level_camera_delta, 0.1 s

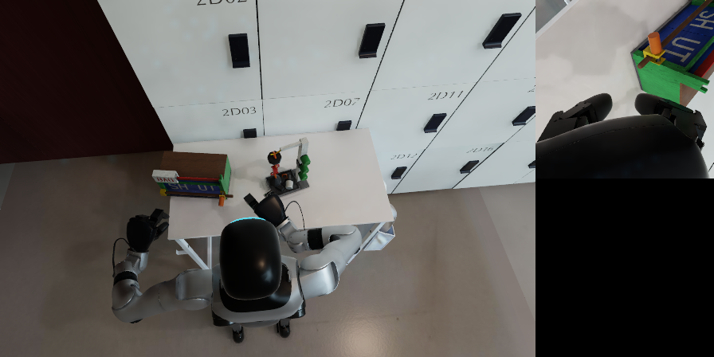R -66 967 406, -49 70 52, -66 -69 31, 23, tips -15 69 126, -15 101 124, -50 44 58. L -346 957 349, 42 62 66, 27 -78 56, 16, tips 8 71 122, 9 94 127, 46 41 54. Camera 1085, -2 89 46, 100 2 0

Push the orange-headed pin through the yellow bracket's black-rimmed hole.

R536495501497509508507t500500500i500500500m500500500 L500500500500500500506t500501500i500500500
